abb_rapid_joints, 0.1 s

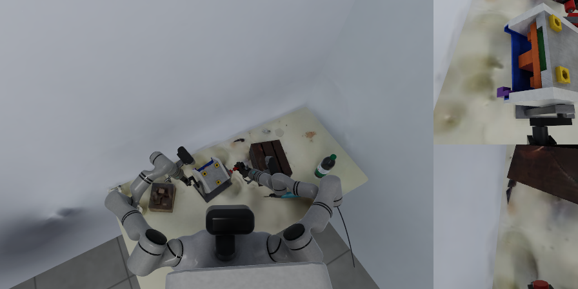R joints 48 71 -158 -95 8 21 167, 463 -109 116, 62 45 -64, -52 -37 -76, 18. L joints -46 -86 103 90 115 92 189, 383 153 145, 18 -25 -95, -81 -59 0, 18. Camera -146 48 1287, 54 -4 -84, -4 -100 2
T_ROB_R: MoveAbsJ [47.9,71.3,-158.4,-94.8,7.8,20.8,167.4], vmax, fine, tool0;
T_ROB_R: g_MoveTo 17.6;
T_ROB_L: MoveAbsJ [-45.6,-86.3,102.6,90.4,114.7,91.7,189.5], vmax, fine, tool0;
T_ROB_L: g_MoveTo 18.2;

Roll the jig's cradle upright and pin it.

T_ROB_R: MoveAbsJ [47.7,71.4,-158.2,-94.9,7.7,21.1,167.3], vmax, fine, tool0;
T_ROB_R: g_MoveTo 0.0;
T_ROB_L: MoveAbsJ [-46.6,-85.6,101.8,96.0,113.5,95.1,184.2], vmax, fine, tool0;
T_ROB_L: g_MoveTo 0.0;
